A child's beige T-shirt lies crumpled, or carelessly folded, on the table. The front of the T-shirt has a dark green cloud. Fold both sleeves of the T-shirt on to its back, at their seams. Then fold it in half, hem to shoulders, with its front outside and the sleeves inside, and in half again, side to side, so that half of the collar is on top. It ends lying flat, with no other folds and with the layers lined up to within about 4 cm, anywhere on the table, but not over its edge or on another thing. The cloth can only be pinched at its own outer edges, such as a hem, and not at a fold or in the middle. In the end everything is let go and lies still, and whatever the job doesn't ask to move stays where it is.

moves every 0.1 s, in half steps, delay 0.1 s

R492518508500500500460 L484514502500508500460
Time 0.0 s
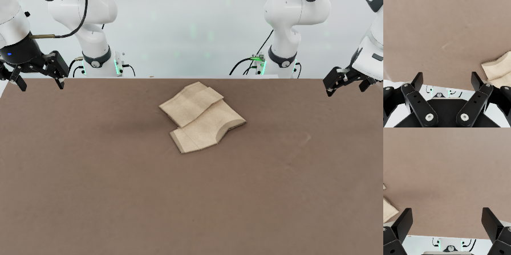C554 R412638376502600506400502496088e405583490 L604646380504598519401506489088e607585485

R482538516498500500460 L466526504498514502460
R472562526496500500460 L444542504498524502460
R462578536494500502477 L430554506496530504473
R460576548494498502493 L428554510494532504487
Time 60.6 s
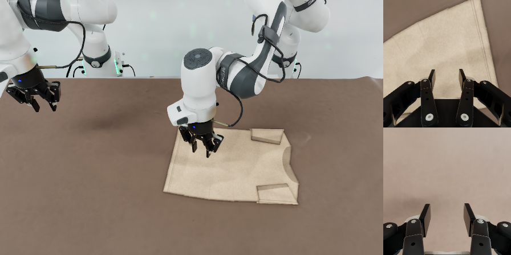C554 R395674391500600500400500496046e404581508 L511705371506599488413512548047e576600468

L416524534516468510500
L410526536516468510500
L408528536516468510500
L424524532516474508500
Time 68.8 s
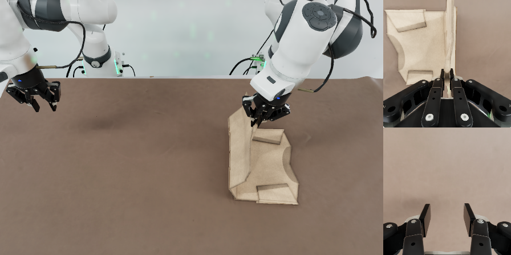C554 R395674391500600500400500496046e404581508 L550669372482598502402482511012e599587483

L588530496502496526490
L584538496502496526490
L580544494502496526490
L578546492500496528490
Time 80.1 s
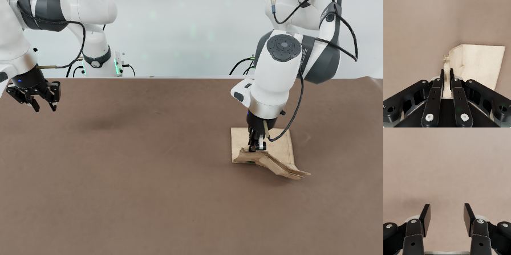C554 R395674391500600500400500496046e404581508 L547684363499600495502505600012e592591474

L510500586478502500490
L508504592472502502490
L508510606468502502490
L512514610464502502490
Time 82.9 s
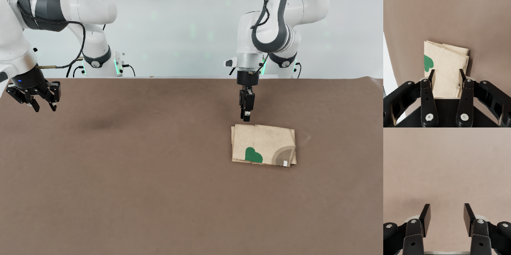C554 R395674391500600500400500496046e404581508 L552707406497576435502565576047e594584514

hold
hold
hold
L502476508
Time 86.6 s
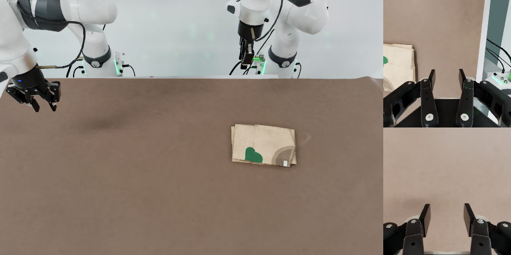C554 R395674391500600500400500496046e404581508 L549675442499600499503501600047e635588525

hold
hold
hold
hold
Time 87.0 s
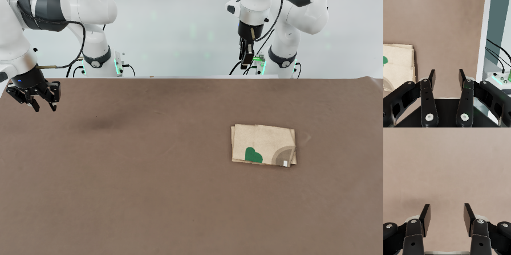C554 R395674391500600500400500496046e404581508 L549675442499600499503501600047e635588525

hold
hold
hold
hold
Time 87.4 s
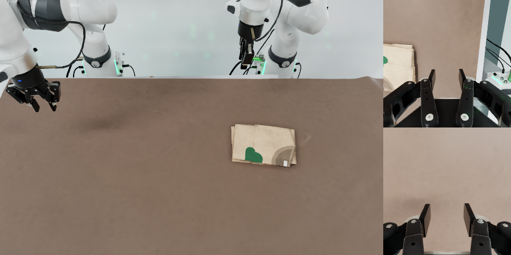C554 R395674391500600500400500496046e404581508 L549675442499600499503501600047e635588525

hold
hold
hold
hold
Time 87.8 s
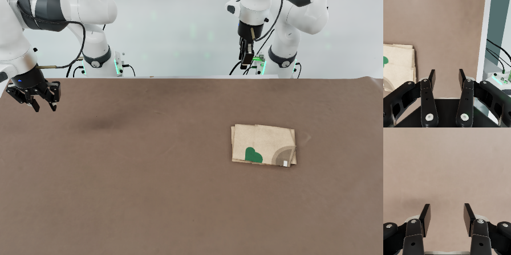C554 R395674391500600500400500496046e404581508 L549675442499600499503501600047e635588525

done
